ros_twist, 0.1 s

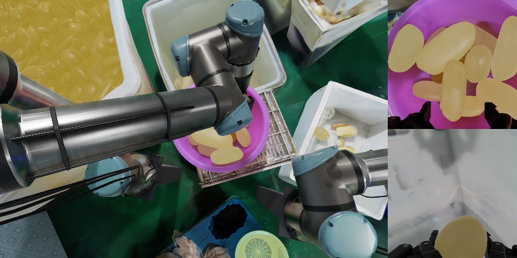R 237 -604 226, -30 45 -84, -78 39 49, 60. L 306 5 772, -23 -5 -97, 70 68 -20, 78. Camera 81 12 1414, 17 16 -97, 22 -97 -12

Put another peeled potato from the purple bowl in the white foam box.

right_twist: {linear: {x: 0.001, y: -0.001, z: 0.004}, angular: {x: 0.00, y: 0.00, z: 0.00}}
right_gripper: {position: 0.019}
left_twist: {linear: {x: 0.000, y: 0.000, z: 0.000}, angular: {x: -0.04, y: 0.00, z: 0.01}}
left_gripper: {position: 0.079}
